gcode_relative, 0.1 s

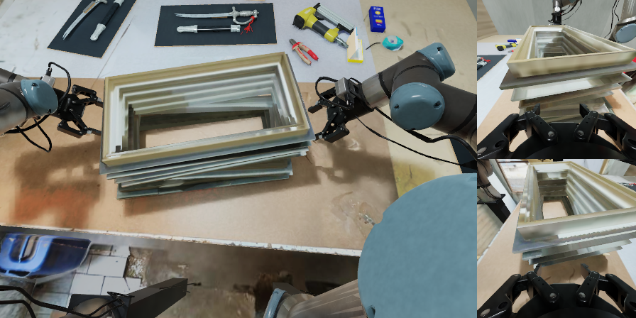R 562 -267 127, 0 58 -81, 100 0 0, 88. L 561 352 126, 0 -73 -68, -100 0 0, 88. Camera 199 -75 735, 38 3 -93, 4 -100 -2

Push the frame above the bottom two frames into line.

T1 G91 G1 X25.4 Y5.9 Z-8.6 A1.8 B0.5 C4.7 S87.6
T2 G91 G1 X-24.7 Y-6.2 Z-7.3 A0.0 B0.0 C4.7 S87.6
